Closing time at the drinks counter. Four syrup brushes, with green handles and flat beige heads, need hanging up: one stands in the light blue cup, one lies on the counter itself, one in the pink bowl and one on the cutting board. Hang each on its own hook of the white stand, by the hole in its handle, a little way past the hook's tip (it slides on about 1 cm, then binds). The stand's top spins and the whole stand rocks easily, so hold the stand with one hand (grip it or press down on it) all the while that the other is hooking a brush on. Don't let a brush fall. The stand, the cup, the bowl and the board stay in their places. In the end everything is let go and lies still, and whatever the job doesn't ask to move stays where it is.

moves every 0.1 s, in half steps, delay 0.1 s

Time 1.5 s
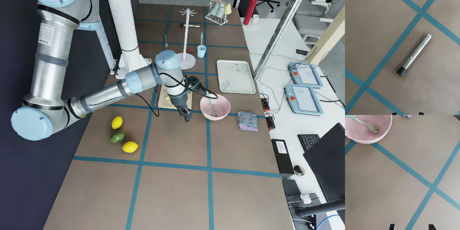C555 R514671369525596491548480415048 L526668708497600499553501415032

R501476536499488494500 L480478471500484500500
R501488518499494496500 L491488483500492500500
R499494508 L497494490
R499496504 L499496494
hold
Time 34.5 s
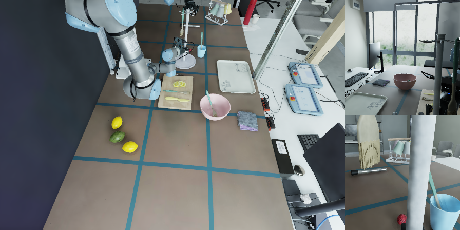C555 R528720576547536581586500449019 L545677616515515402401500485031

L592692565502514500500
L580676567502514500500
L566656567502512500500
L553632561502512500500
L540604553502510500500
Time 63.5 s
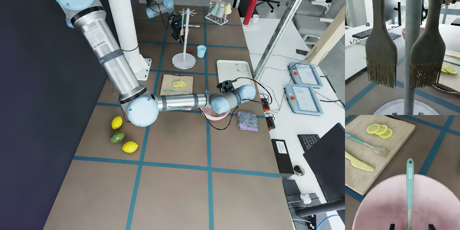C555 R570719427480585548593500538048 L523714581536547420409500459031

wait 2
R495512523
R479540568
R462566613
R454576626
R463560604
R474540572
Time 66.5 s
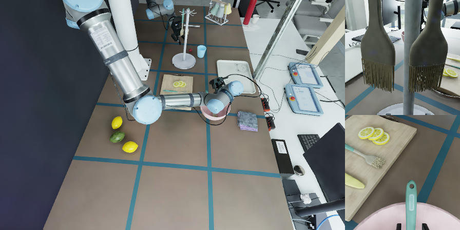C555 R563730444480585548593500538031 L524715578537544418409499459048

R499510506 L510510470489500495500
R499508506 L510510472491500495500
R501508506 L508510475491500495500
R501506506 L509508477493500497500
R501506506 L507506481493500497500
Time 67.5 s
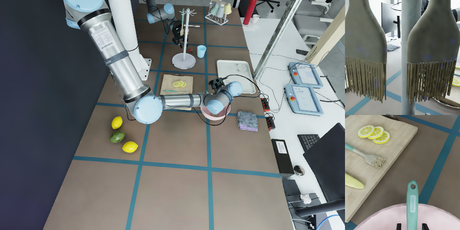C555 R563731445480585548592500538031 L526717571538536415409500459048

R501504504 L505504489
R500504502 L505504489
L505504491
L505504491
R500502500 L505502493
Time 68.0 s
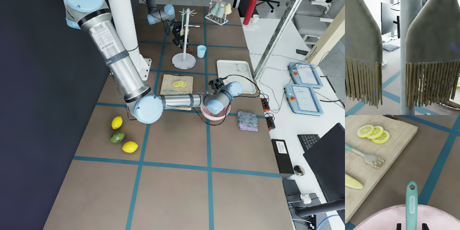C555 R563732445480585548592500538031 L527718569538536415409500459048

L505502493
L505502493
R498500500 L505502493
R498500500 L505502495
R498502502 L505502495
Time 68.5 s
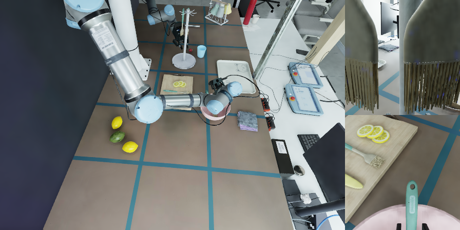C555 R563732446480585548592500538031 L527719568538536415409500459048

L507502495
L507502495
L507502495
R500502500500500500469 L506500497500498500460
R500500500500500500469 L504500499500498500460
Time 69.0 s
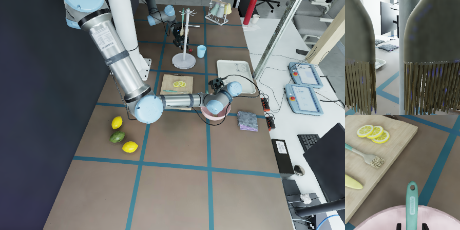C555 R563732446480585548592500538031 L528719567538536415409500459048

R500500500500500500469 L504500499500498500460
hold
R500500498500502500483 L502500500500500500468
R500500498500502500486 L500500500500500500480
R500500498500500500486 L500500500500500500480
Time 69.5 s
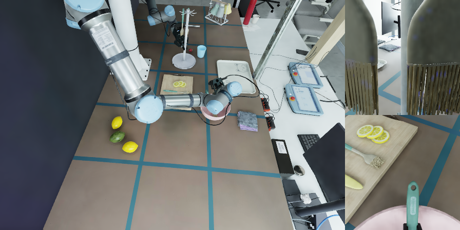C555 R563732446480585548592500538013 L528719567539536415409500458019

R500502498500500500486 L500500500500500500480
hold
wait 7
R497462507
R494424513
R491386522
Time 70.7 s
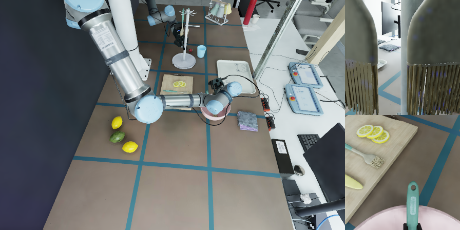C555 R563732446480585548592500538013 L528719567539536415409500458020

R492358527
R490344530
R488338530
R485366533488498490490
R483396537478496477490
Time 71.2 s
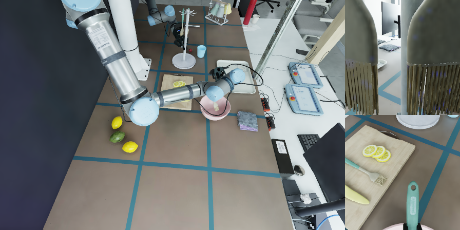C555 R561713450480585548592500538013 L528719567539536415409500458020

R482424541476500463490
R480442543477502451490
R479454550486510445490
R481456551498514442490
R483458551512520444490
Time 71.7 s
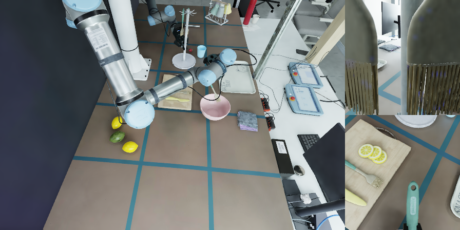C555 R559701455497592538591487538013 L528719567539536415409500458020

R483458551525524448490
R483460549536526452490
R483460547543528459490
R487468536534520471490
R490476526525514480490
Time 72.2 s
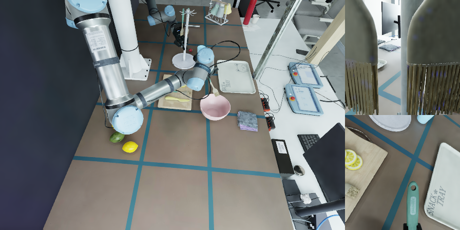C555 R557696462526584547588459524013 L528719567539536415409500458020

R494484515515508490490
R495490509507504495490
R497494507
R499494504
R499496504
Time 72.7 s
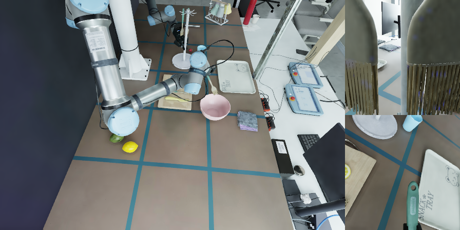C555 R556694464533579552586452516013 L528719567539536415409500458020

R500496502
R500498502
hold
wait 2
R501502508502500500490
R501504532504502497490
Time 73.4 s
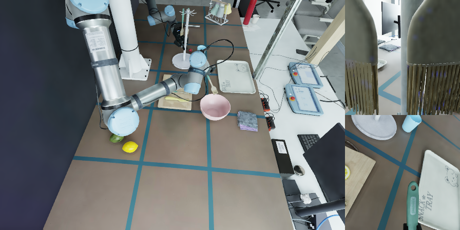C555 R555694464534578552586452516013 L528719567539536415409500458020

R502506566509504493490
R500510611515508490490
R493508659522510485490
R481504703532514483490
R466492739544518484490
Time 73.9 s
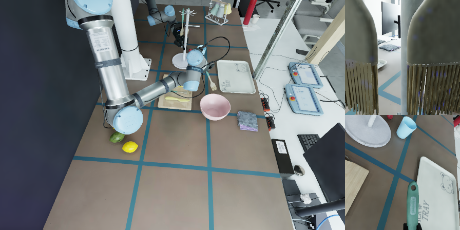C555 R555695476538574555585448511013 L528719567539536415409500458020

R444478767557522486490
R450478711547518491490
R431464718556522494490
R413448721564524499490
R388432732578528505490
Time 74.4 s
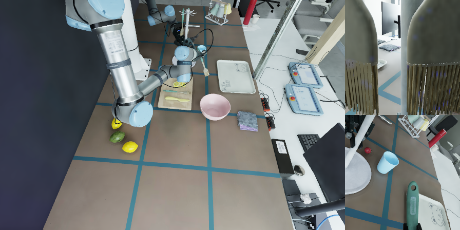C555 R549692511548556567581442490013 L528719567539536415409500458020

R405440683564524507490
R392430675570526512490
R382424659576528519490
R370416650582530524490
R364414635585532530490
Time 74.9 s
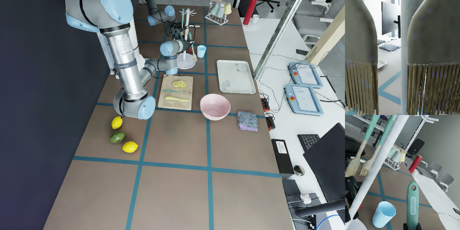C555 R533682541557532576579454460013 L528719567539536415409500458020

R369420612582532535490
R383430584574528534490
R404444560561524532490
R429460539546518524490
R455476523529512516490
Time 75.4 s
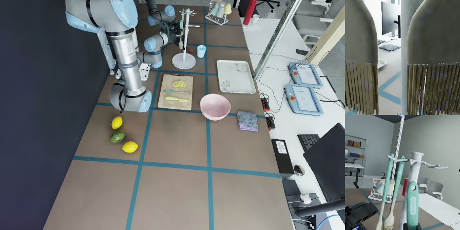C555 R515671557565511575576488436013 L528719567539536415409500458020

R473488512518508510490
R486496504509504505490
R494500501
hold
hold
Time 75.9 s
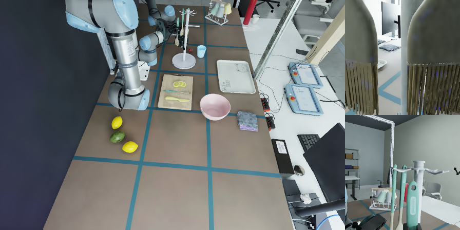C555 R510668559567507574574498433013 L528719567539536415409500458020

hold
hold
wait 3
R509488507
R525466517
R533454521
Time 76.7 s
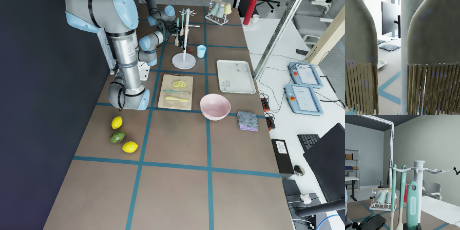C555 R510668560567507573574499432013 L528719567539536415409500458020

R531456518
R522466513
R513480508
R507488503
R502492502
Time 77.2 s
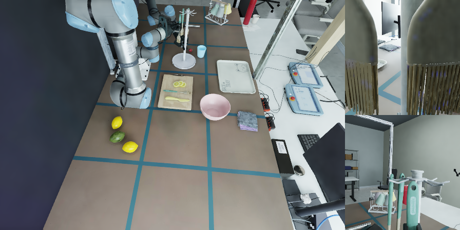C555 R514664562568507573574498432013 L528719567539536415409500458020

R502494500
hold
hold
hold
hold
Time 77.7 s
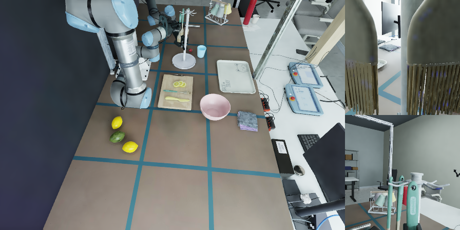C555 R515662562567507574574499432013 L528719567539536415409500458020

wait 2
R500504502
R502504502
R505504503
R507504505
R507502505
R507502507
R507502507
R507502507
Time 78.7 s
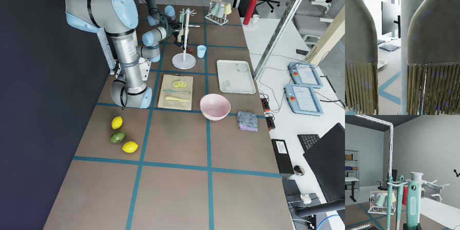C555 R515663563567507573574498432013 L528719567539536415409500458020

R507502507
R507502505
R507502505
R507502505
R507502507
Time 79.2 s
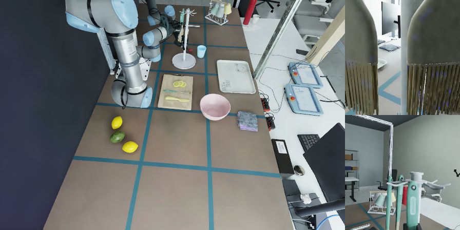C555 R516663563567507573574498432013 L528719567539536415409500458020

R507502505
R507502507
R507502505
R507502507
R507502507
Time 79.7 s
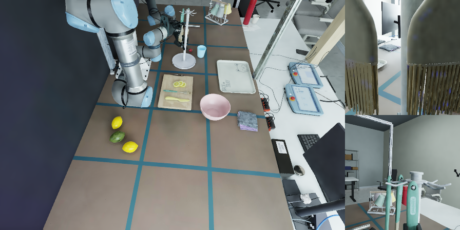C555 R517663564567507573574498432013 L528719567539536415409500458020

R507502505
R505502503
R502502502
R502502502
hold
R502502502500500500518
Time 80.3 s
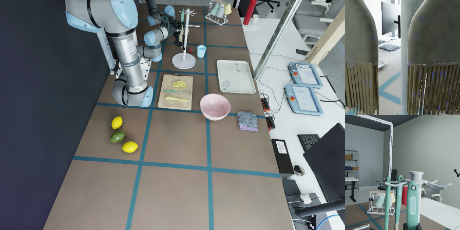C555 R518663565567507574574499432013 L528719567539536415409500458020

R502502502500500500518
R500502500500500500518
R500502500500500500518
R500500500500500500510
hold
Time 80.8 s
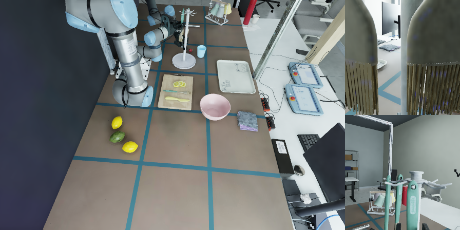C555 R518664565567507574574499432031 L528719567539536415409500458020

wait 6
R486486486
R471472470
R459460455
R450456447
R459464455
R471476468
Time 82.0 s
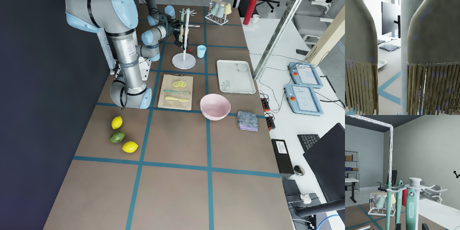C555 R514659561567507574574499433031 L528719567539536415409500458020

R483486480
R490494489
R495498495
hold
hold
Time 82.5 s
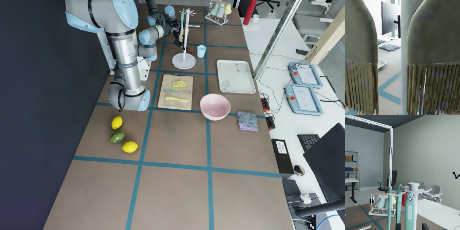C555 R511657557567507574574499433031 L528719567539536415409500458020

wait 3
R502504502498500500500
R505510503492498497500
R505520503483496492500
R509530505470492486500
R511544505457490480500
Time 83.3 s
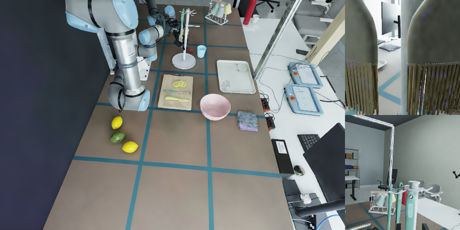C555 R511658557567508574574496433031 L528719567539536415409500458020

R514560500444486474500
R516574496433482469500
R519586489424476467500
R519600481414472464500
R522614471408466463500
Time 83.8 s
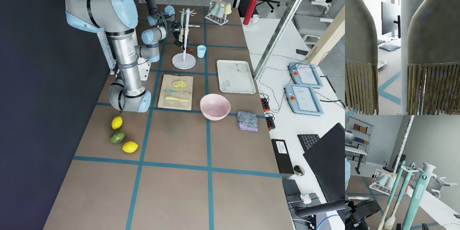C555 R513667558563522574576467445031 L528719567539536415409500458020

R524626458401462462500
R524636444396456463500
R524642426392452465500
R523646410390446469500
R521648392391442473500
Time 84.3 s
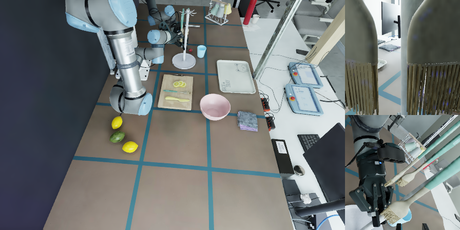C555 R517687551556548568573433487031 L528719567539536415409500458020

R516646374394438479500
R512642359397434487500
R504634346400434492500
R499624337405432500500
R491614329412432507500
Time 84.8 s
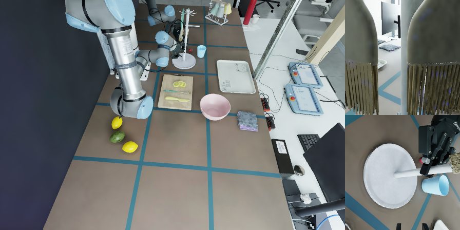C555 R519709533543576549560436547031 L528719567539536415409500458020

R485600326419434514500
R479586327426436519500
R473572330434440522500
R468560337441444525500
R466548347449448528500
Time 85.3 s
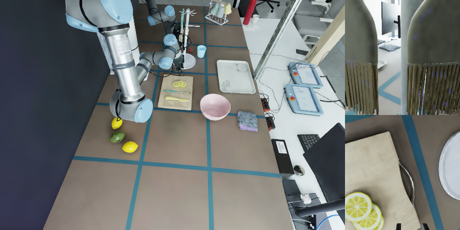C555 R517724508525594524540468586031 L528719567539536415409500458020

R464536360458454528500
R466526374466460529500
R466518392471466526500
R471512409477472524500
R476508429484478518500
